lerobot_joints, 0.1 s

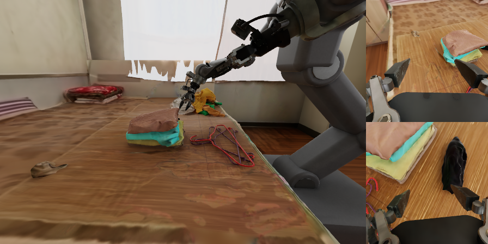R joints -37 46 -11 80 40 -41 -17, 554 -214 119, 42 37 -83, 56 -82 -9, 87. L joints 100 -41 -54 -127 -46 32 5, 431 333 346, 81 -22 -55, -28 -96 -3, 88. Camera 473 792 364, 7 -95 -32, -100 -8 1
{"right_j1.pos": -36.8, "right_j2.pos": 45.5, "right_j3.pos": -10.9, "right_j4.pos": 79.6, "right_j5.pos": 40.3, "right_j6.pos": -41.2, "right_j7.pos": -17.5, "right_grip.pos": 99, "left_j1.pos": 99.8, "left_j2.pos": -40.6, "left_j3.pos": -54.1, "left_j4.pos": -126.7, "left_j5.pos": -46.4, "left_j6.pos": 32.2, "left_j7.pos": 5.0, "left_grip.pos": 100}

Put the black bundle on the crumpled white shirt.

{"right_j1.pos": -14.0, "right_j2.pos": 45.0, "right_j3.pos": -38.7, "right_j4.pos": 71.6, "right_j5.pos": 71.6, "right_j6.pos": -41.5, "right_j7.pos": 6.6, "right_grip.pos": 100, "left_j1.pos": 99.8, "left_j2.pos": -40.6, "left_j3.pos": -54.1, "left_j4.pos": -126.7, "left_j5.pos": -46.4, "left_j6.pos": 32.2, "left_j7.pos": 5.0, "left_grip.pos": 100}
